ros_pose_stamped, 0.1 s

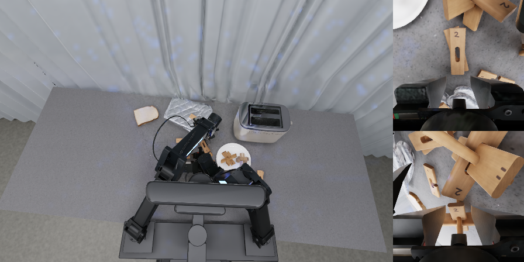R 343 39 54, 52 51 -68, -79 -1 -61, 38. L 457 -7 56, 19 9 -98, -41 91 1, 41. Camera 73 25 1054, 39 0 -92, 3 -100 1
right_pose: {position: {x: 0.3431, y: 0.0394, z: 0.0539}, orientation: {x: -0.711, y: 0.580, z: -0.045, w: 0.395}}
right_gripper: {position: 0.0378}
left_pose: {position: {x: 0.4565, y: -0.0071, z: 0.0561}, orientation: {x: -0.208, y: 0.972, z: 0.026, w: 0.102}}
left_gripper: {position: 0.0410}

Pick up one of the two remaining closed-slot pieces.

right_pose: {position: {x: 0.3332, y: 0.0205, z: 0.0731}, orientation: {x: -0.710, y: 0.587, z: -0.049, w: 0.386}}
right_gripper: {position: 0.0374}
left_pose: {position: {x: 0.4575, y: -0.0083, z: 0.0446}, orientation: {x: -0.210, y: 0.972, z: 0.026, w: 0.102}}
